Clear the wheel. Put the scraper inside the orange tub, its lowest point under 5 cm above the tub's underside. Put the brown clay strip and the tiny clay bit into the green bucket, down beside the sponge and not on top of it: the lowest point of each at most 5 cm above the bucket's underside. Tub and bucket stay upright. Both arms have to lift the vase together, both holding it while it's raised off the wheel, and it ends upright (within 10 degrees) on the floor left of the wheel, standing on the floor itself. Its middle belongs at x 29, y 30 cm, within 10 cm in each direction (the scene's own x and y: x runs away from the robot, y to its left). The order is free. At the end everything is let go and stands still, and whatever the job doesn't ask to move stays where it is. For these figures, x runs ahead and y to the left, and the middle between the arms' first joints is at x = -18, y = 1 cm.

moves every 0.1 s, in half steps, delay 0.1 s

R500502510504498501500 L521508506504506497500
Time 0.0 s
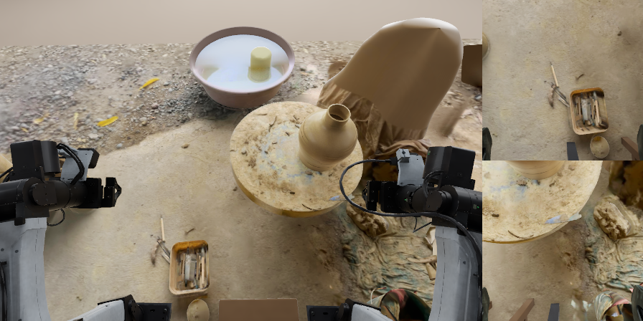C560 R589655314501589546600501496098 L411656316501589545600499500098

R498502523506494501500 L541516515508510497500
R497504541513490504500 L576530525515518493500
R494504558519484505500 L596530536523522490500
R490506573523480506500 L616532547530526487500
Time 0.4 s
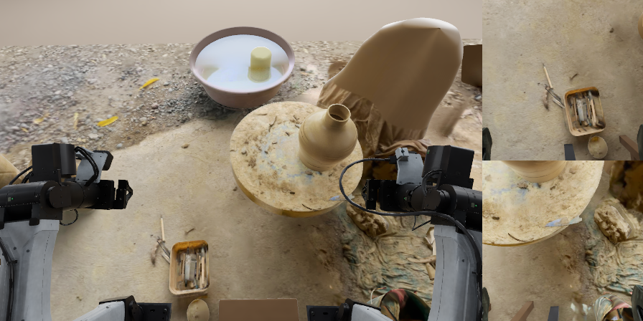C560 R589657318498587549600502500098 L423664318509588547599497488098

R491504585528478507500 L626530559536528484500
R492500591532478507500 L636532568537530479500
R492498595534478506500 L639530573541530477500
R492494595534476506500 L641524577543530476500
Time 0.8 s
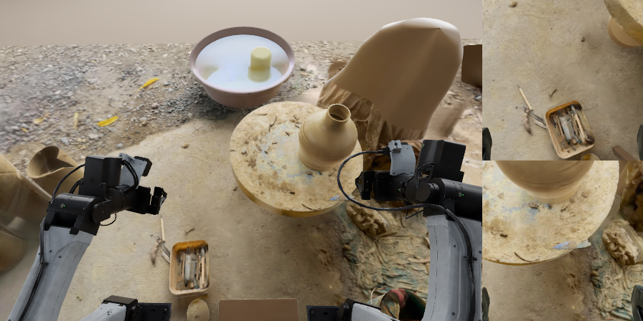C560 R588659328492582556600504508098 L442674323521582552596493472098

R492492595536476508500 L645520576543530476500
R492492595536476508500 L648518580542532474500
R490494593536474508500 L650522579542532474500
R488490593536474506500 L650524577542532474500
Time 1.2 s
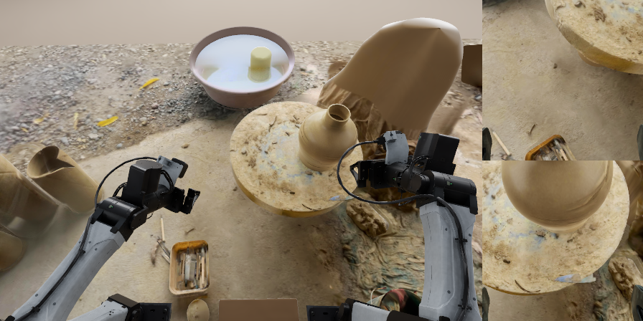C560 R587661340483574565598506518098 L464683331538572558588491454098

R490490593536474506500 L653520573542534472500
R490490591536474506500 L653514573544536472500
R492490591538474508500 L654512570544538472500
R491492589538474508500 L656510568546538472500
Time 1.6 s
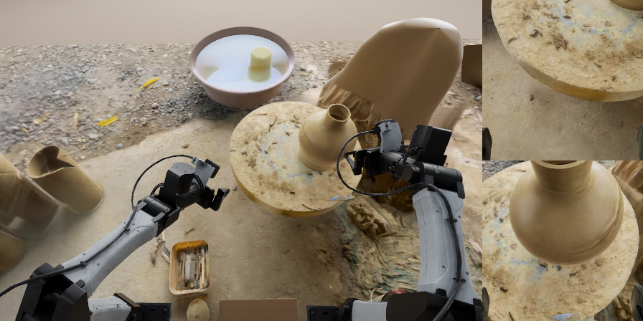C560 R586662353473565571595507529098 L486694340554560559578490439098

R491490587538474508500 L657510564546540472500
R489488587538474506500 L660496567547538467500
R489486587538474506500 L661478575551536465500
R491482577536476506500 L662466577550532461500
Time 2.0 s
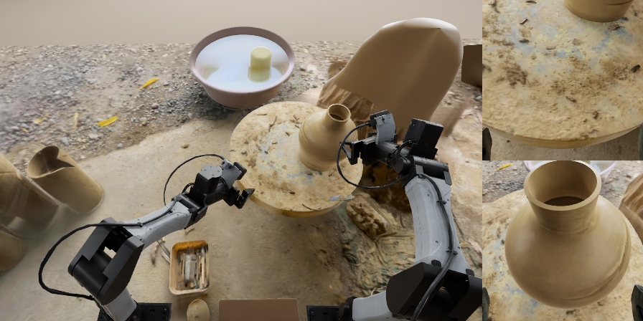C560 R585666366462554576591507541098 L511706351571545555564492424098

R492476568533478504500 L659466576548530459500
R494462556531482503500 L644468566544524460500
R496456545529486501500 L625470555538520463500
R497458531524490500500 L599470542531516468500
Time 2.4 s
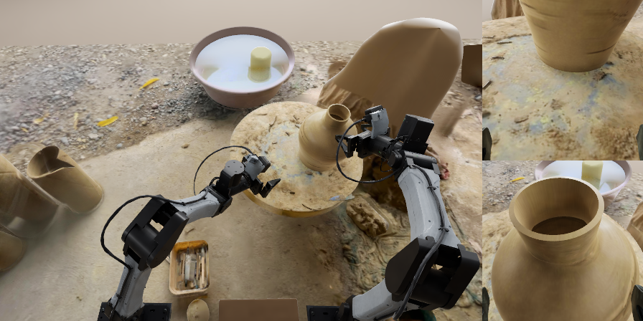C560 R584667373457547577588505546098 L531708361581526553555496417098

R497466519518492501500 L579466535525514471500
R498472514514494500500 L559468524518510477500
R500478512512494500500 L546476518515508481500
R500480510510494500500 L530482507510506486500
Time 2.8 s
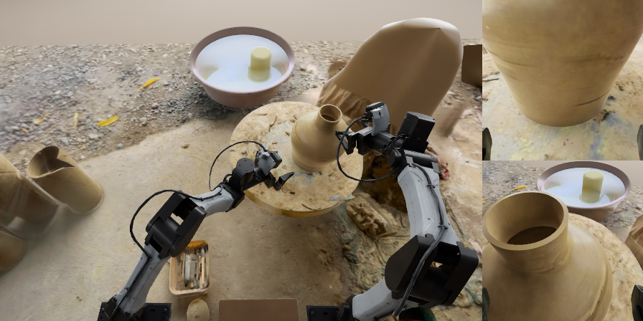C560 R583665374456544578588504548098 L541706367585512551552499415098

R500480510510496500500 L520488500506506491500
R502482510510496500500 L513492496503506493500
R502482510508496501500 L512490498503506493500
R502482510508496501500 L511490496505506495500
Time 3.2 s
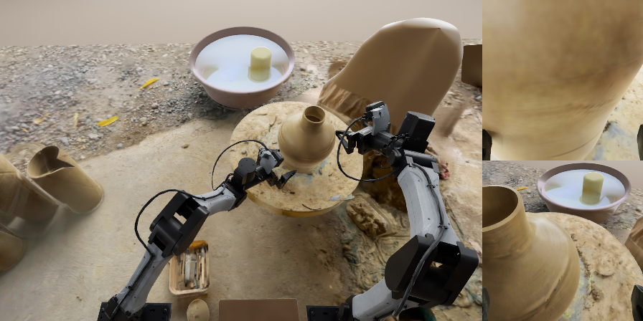C560 R583665374455543578588503548098 L541706367585511551552498415098

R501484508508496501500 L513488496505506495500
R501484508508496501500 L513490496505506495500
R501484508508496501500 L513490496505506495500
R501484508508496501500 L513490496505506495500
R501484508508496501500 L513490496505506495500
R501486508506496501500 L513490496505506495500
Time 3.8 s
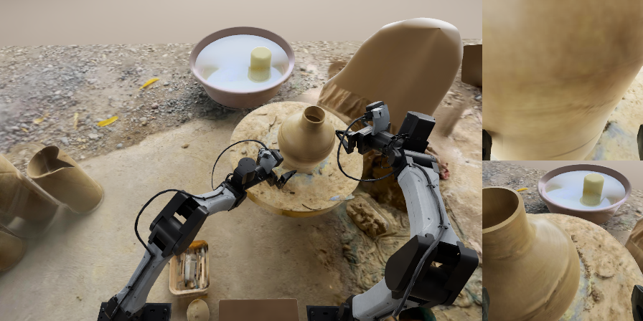C560 R583664375455542578587503549098 L541706367585511551552498415098

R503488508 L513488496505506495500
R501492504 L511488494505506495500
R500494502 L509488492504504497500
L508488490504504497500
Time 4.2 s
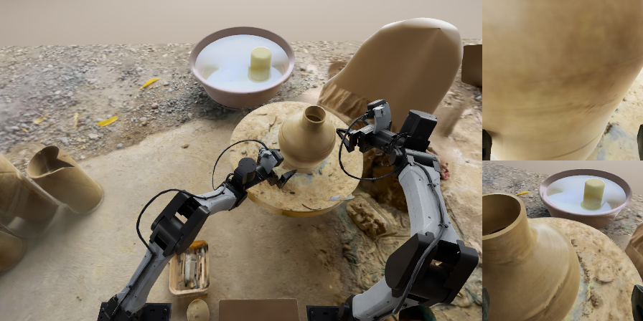C560 R583663375454541579587503550098 L542706368585510551552498414098

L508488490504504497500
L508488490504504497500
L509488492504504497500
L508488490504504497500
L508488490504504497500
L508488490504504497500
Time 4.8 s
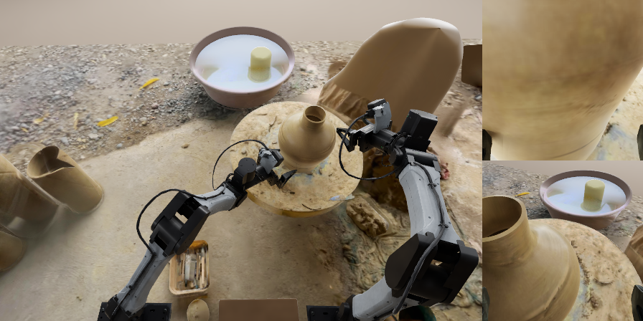C560 R583662376453540579587502550098 L542706368585510551552498414098

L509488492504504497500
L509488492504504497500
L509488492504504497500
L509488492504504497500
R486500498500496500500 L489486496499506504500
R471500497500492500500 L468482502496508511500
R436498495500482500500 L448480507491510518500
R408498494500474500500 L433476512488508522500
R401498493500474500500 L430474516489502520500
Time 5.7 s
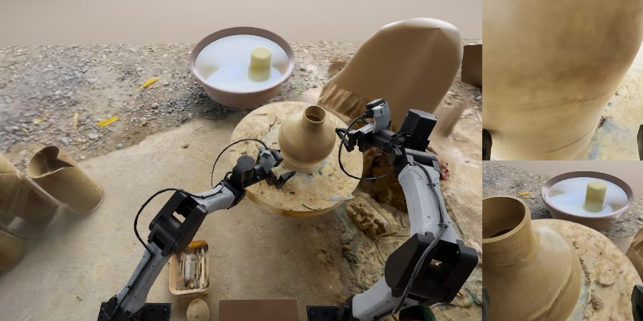C560 R576662376448540576583501556098 L539704367588514545545499411098

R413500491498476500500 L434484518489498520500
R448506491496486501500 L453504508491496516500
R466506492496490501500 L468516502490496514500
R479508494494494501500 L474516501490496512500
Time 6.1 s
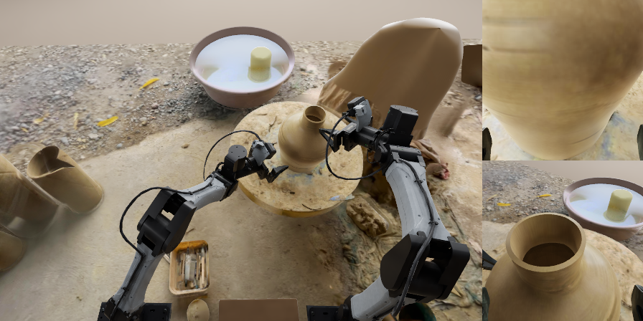C560 R569661375443539572578500562098 L534702369588518544545499411098

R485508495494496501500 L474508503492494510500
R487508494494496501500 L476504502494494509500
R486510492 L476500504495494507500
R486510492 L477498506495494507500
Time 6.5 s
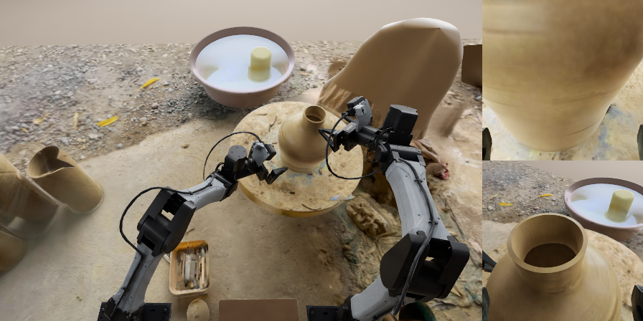C560 R568661375442539572578500563098 L534703369588520543544498410098

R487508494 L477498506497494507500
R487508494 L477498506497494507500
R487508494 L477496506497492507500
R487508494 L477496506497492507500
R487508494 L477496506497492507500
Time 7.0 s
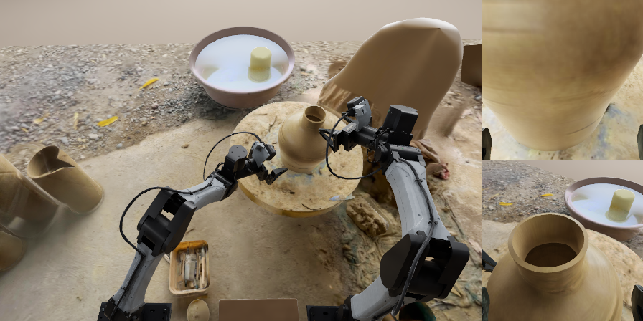C560 R568661375442539571578501563098 L534703368588520542544498410098

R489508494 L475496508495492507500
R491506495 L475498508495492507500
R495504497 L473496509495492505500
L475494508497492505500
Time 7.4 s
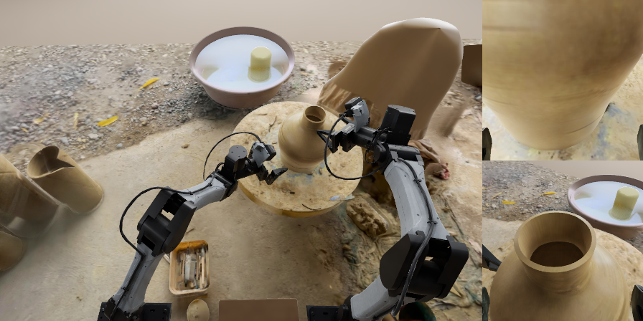C560 R567662375441540570577502564098 L534704368588521542544498410098

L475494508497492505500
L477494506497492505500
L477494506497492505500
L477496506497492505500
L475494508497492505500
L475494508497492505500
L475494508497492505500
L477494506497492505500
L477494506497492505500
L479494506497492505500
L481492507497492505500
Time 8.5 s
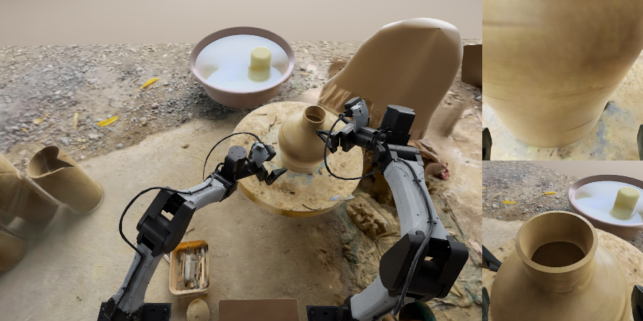C560 R567662375441540570577502564098 L534704368588521542544498410098

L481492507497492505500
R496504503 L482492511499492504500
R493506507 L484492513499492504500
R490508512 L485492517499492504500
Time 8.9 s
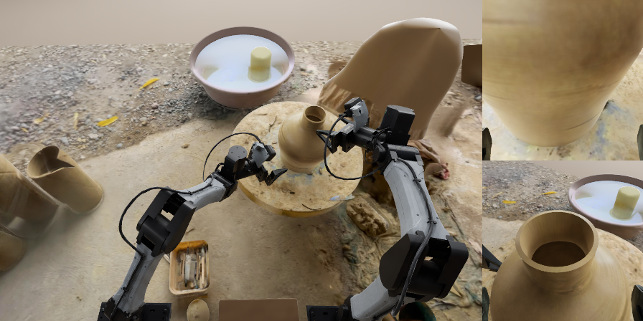C560 R566662374441540570577502564098 L534704368588521542544498410098

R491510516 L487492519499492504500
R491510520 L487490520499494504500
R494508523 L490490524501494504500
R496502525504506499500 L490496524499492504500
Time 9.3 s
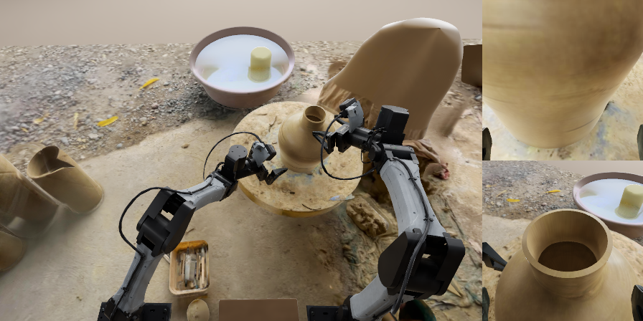C560 R563664375439541568575504566098 L535703369588521542544498410098

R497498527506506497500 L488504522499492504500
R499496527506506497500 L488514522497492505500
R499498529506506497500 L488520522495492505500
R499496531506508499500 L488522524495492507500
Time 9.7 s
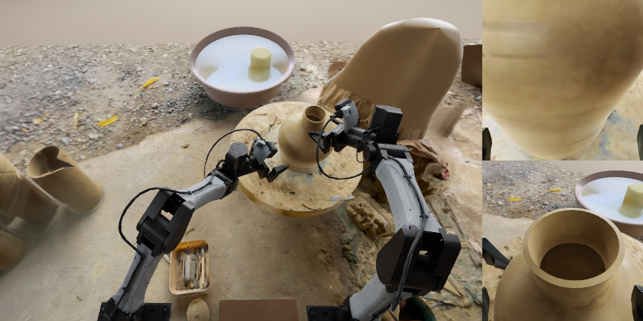C560 R561667376439542567575504566098 L535699370588519543544500410098

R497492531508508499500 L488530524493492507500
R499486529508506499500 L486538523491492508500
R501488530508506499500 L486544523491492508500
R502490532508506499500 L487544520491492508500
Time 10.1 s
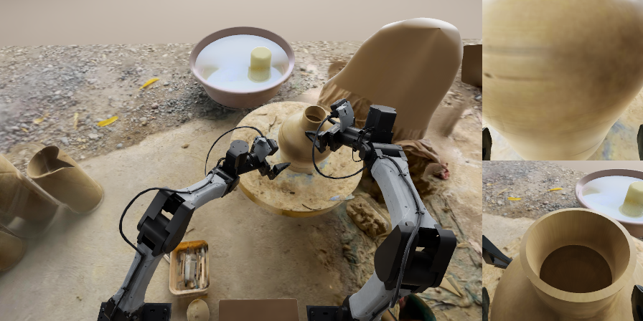C560 R559668378439542567575504566098 L536699371589519543544500410098

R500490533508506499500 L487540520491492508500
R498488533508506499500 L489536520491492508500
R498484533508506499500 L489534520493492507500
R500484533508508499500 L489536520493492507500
